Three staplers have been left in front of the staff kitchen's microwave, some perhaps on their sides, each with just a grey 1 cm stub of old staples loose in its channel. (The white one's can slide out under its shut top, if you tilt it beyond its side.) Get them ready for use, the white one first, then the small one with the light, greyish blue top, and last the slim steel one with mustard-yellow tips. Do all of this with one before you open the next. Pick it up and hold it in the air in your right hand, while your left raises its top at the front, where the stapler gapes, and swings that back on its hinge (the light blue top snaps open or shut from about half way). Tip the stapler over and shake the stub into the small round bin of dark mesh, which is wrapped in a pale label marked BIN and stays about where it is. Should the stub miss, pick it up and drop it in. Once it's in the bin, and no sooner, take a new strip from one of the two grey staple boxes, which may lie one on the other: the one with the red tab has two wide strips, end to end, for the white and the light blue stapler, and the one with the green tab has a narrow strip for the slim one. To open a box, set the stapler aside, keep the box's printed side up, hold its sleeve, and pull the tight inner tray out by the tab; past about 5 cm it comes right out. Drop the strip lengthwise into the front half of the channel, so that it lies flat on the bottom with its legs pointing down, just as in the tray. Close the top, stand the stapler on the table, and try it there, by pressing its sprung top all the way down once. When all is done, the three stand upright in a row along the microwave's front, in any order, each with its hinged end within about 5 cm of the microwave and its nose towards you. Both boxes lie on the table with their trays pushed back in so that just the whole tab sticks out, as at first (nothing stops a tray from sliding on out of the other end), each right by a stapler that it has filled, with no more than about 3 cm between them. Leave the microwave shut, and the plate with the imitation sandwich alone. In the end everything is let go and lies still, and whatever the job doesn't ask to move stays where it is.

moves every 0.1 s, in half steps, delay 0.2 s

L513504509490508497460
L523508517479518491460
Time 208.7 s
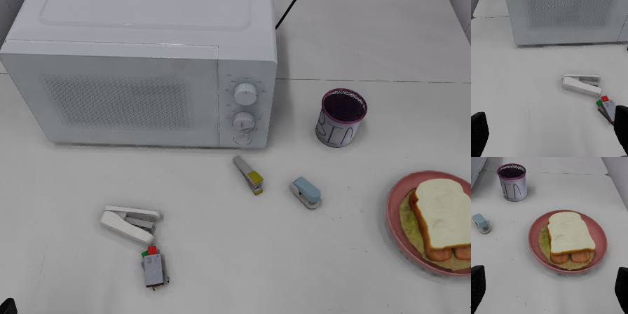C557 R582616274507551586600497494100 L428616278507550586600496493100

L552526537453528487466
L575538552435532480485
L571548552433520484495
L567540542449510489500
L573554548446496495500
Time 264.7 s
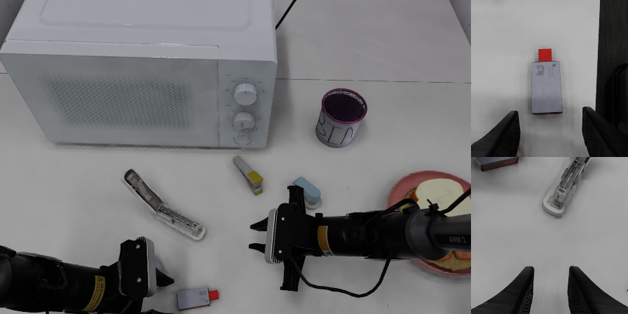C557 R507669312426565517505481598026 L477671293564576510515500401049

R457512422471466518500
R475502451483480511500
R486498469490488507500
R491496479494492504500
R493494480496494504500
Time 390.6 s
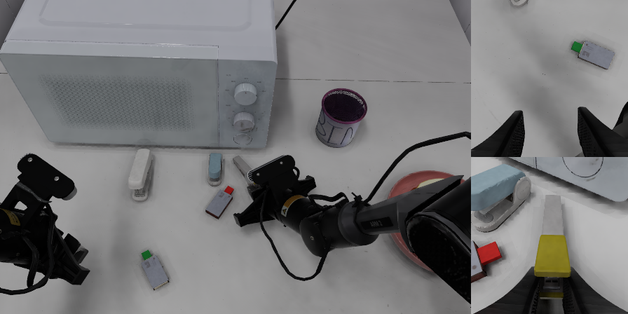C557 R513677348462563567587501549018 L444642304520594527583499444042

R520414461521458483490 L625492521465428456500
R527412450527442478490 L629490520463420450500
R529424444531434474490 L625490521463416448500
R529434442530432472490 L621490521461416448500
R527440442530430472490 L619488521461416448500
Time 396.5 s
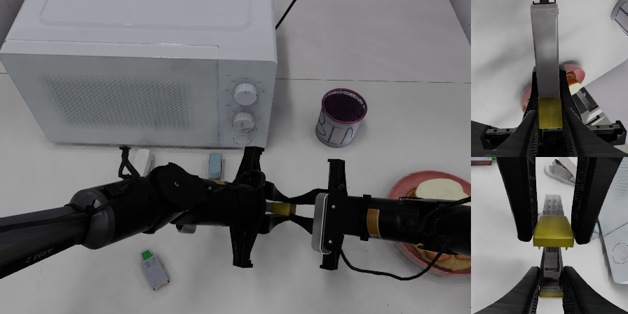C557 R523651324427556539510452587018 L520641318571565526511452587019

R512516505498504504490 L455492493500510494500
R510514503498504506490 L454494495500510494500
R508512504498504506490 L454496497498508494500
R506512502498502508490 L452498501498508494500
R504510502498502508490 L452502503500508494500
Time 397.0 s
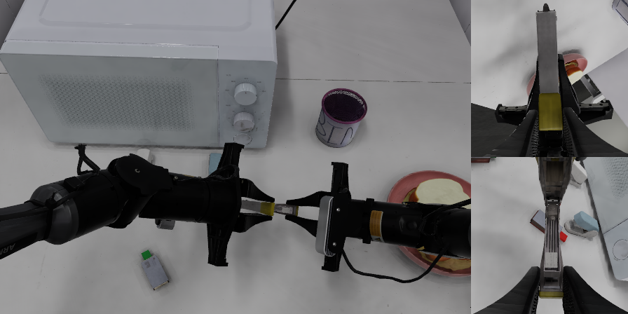C557 R525653324426554541513452587018 L513637316577561520515453587019

R502508500499502510490 L452504503500508494500
R502508500499502510490 L454506505500508494500
R500506500499500510490 L456508507500508494500
R500504500501500510490 L458510508498508492500
R500506498499500510490 L460514508498510492500
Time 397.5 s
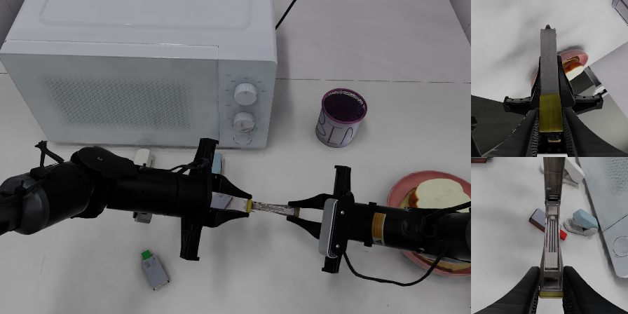C557 R525655325424550541516452586018 L504637318581557515517452586019

R500506498499500510490 L462518508498510494500
R498506496499500510490 L466520508496508494500
R498504496500500508490 L474518504496506496500
R498504496500498506490 L482514499498506496500
R498502498 L490510497
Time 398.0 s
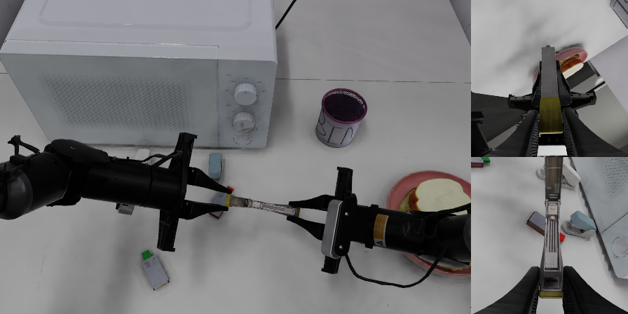C557 R526656325422547542518453586018 L498638321584553511519452586019

R498502496 L494506494
R500506496 L499502490
R500508496 L501500488
R500506498 L501500488
R500504498 L501500488
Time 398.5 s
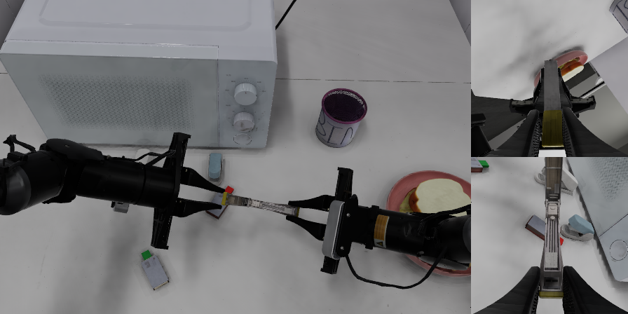C557 R525655325421544542519452586018 L496640322584553511519452586017

L500500492498502498519
L500500496498502498519
L500498498498500498509
hold
hold
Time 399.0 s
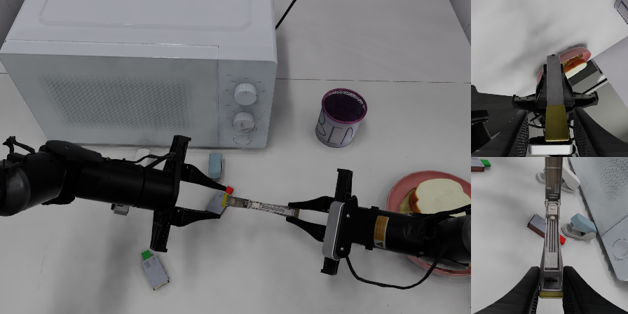C557 R525656325421545542519453586018 L496640320585552509520453586035

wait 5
L492496498
L482490499
R505494518496512508490 L466478496
R510486533493524514490 L453468493
R520474565484548529490 L449472487508508508500
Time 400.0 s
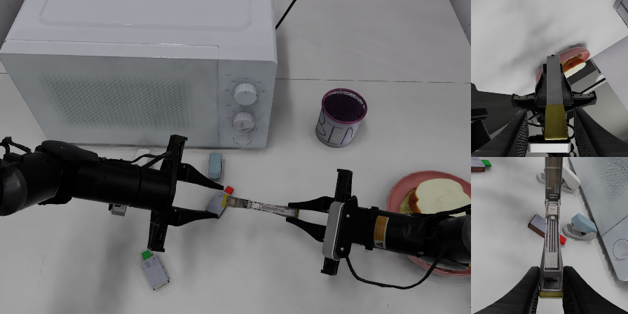C557 R525656325421545542519453586018 L495639321585552509519454587035

R529466588476566539490 L449480483513514511500
R532462598471574550490 L438492476528532524500
R532460598471576556490 L428502470542548536500
R530460594474574562490 L422506471555560545500
R531460590476574566490 L422506473561568548500
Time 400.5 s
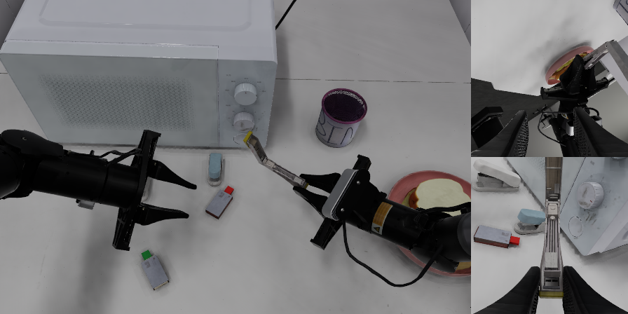C557 R531652338432536564558474577018 L484636318582557505530450581035

R531460588480572569490 L422508477563570550500
R531462586484570571490 L425508480565570552500
R531464586488568575490 L425510484565570552500
R531464584491566577490 L425508486565570550500
R531466582497564578490 L425510488565570550500
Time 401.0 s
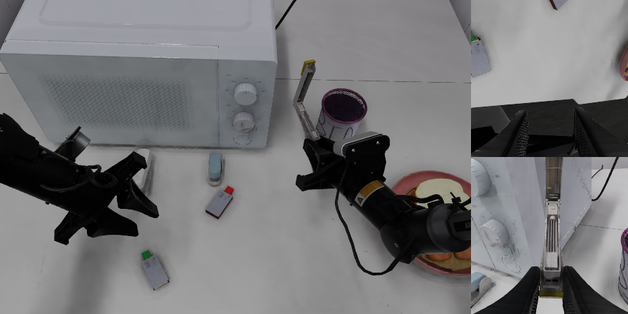C557 R537646356459523588590521537018 L468638311561580498575444534035

R531468580501564580490 L425512488565570552500
R533470582505562580490 L419514489567570552500
R533472582509560580490 L415514491567570552500
R531476576513552579490 L424510495559562545500
R526480571515546579490 L434508496550552539500
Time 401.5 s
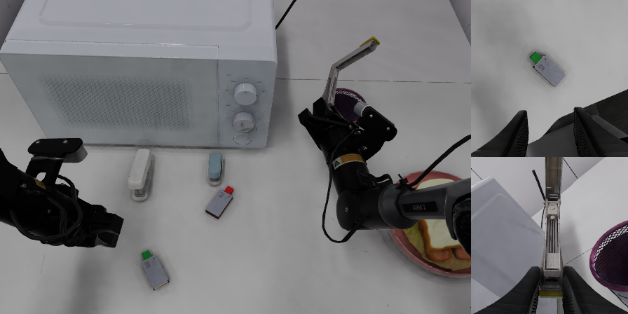C557 R544642374494512599572569496018 L453641306533594510592471472035

R515482547515532575490 L456502503535534524500
R506482528514520573490 L475496510523518515500
R497482512514510569490 L487492515514508507500
R490480507514504569490 L493492516512504503500
R490480503512502567490 L495492514510502503500
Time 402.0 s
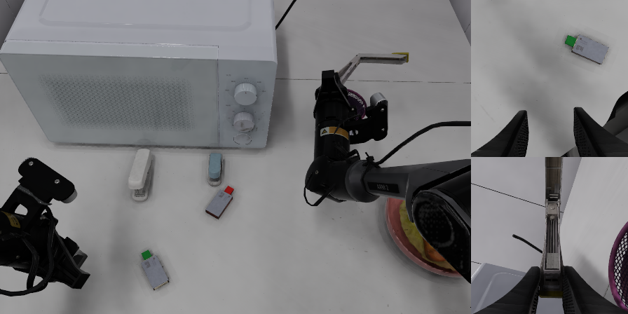C557 R549640385518507598523597489018 L443643302520595524582497443035

R488480501512502567490 L495492514510502501500
R490476501512500569490 L497492514508500502500
R490472501514500569490 L497494512508500502500
R490472501514500567490 L498496508
R492472500512500563490 L498496504
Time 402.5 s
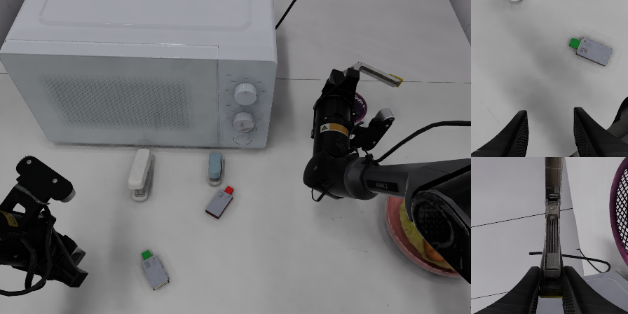C557 R550638386520507598475597499018 L443643304520594526582499443035

R492476500509498548490
R492478500506498534490
R492482500503498518490
R490484501502496508490
R490484501
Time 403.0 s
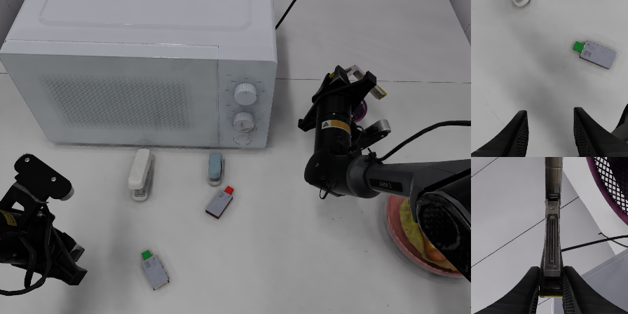C557 R549636386519507598443582506018 L442642304519594528582501442035

R490484501
R490484501
R490484501
R492486500
R492490500
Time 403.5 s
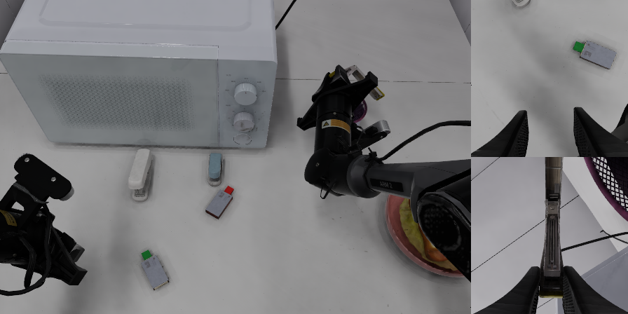C557 R549636386519506598440580506018 L442642304519594528582501442035

R494496500
hold
hold
hold
R493502486495494488490
